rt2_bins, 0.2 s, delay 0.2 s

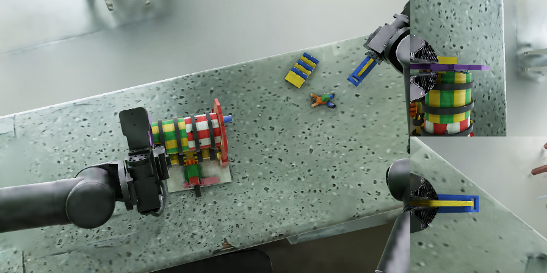R 612 -580 91, 32 -39 -87, -79 -61 -1, 8. L 415 69 157, 51 0 -86, 2 -100 2, 12. Camera 148 -13 1018, 31 -5 -95, -17 -99 0

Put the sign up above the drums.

0 128 128 128 128 128 128 255 128 128 128 128 128 128 226
